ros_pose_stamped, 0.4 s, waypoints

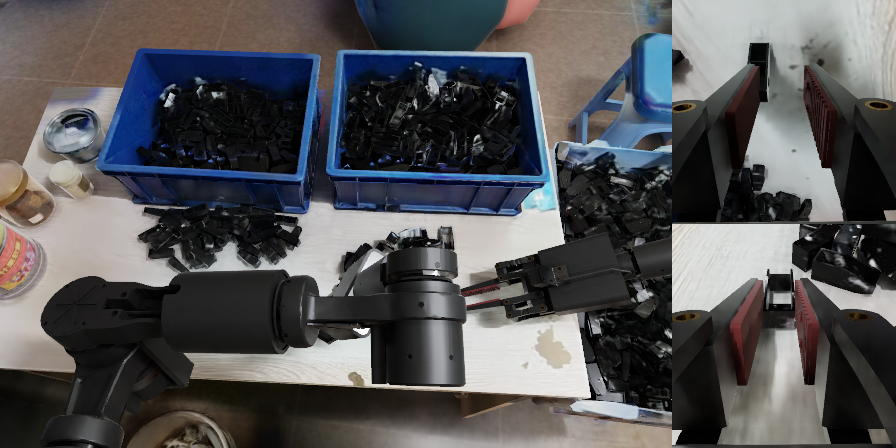R 465 52 26, -10 86 -50, 99 12 -1, 18. L 431 269 48, 13 30 -95, -91 42 0, 27. Camera 244 209 754, 43 6 -90, 5 -100 -5
right_pose: {position: {x: 0.4648, y: 0.0516, z: 0.0260}, orientation: {x: -0.576, y: -0.647, z: -0.330, w: 0.375}}
right_gripper: {position: 0.0183}
left_pose: {position: {x: 0.4315, y: 0.2686, z: 0.0481}, orientation: {x: -0.530, y: 0.832, z: 0.090, w: 0.137}}
left_gripper: {position: 0.0270}

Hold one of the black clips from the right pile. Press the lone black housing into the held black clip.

right_pose: {position: {x: 0.4631, y: 0.0533, z: 0.0237}, orientation: {x: -0.575, y: -0.647, z: -0.331, w: 0.375}}
right_gripper: {position: 0.0000}
left_pose: {position: {x: 0.4338, y: 0.2597, z: 0.0487}, orientation: {x: -0.499, y: 0.785, z: 0.196, w: 0.311}}
left_gripper: {position: 0.0284}
